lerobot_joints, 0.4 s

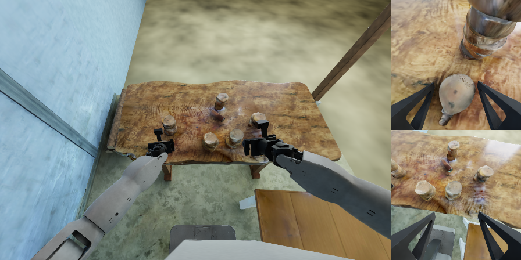R joints -13 -56 47 120 -82 -31 -49, 493 -197 216, 64 10 -77, 17 -99 1, 89. L joints 6 33 -35 -87 63 24 -41, 569 250 26, 63 11 -77, 17 -99 0, 89. Torso joints -72. Head 0 58. Camera 161 60 849, 53 0 -85, 1 -100 0
{"right_j1.pos": -13.0, "right_j2.pos": -56.3, "right_j3.pos": 46.6, "right_j4.pos": 120.5, "right_j5.pos": -81.5, "right_j6.pos": -31.1, "right_j7.pos": -49.5, "right_grip.pos": 98, "left_j1.pos": 5.9, "left_j2.pos": 33.1, "left_j3.pos": -35.5, "left_j4.pos": -87.2, "left_j5.pos": 62.6, "left_j6.pos": 23.8, "left_j7.pos": -40.7, "left_grip.pos": 99, "t1.pos": -71.9, "pan.pos": 0.0, "tilt.pos": 58.2}

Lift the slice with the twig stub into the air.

{"right_j1.pos": -13.0, "right_j2.pos": -56.3, "right_j3.pos": 46.6, "right_j4.pos": 120.5, "right_j5.pos": -81.5, "right_j6.pos": -31.1, "right_j7.pos": -49.5, "right_grip.pos": 100, "left_j1.pos": 5.0, "left_j2.pos": 32.1, "left_j3.pos": -34.4, "left_j4.pos": -86.9, "left_j5.pos": 61.0, "left_j6.pos": 24.1, "left_j7.pos": -39.6, "left_grip.pos": 100, "t1.pos": -71.9, "pan.pos": 0.0, "tilt.pos": 58.3}
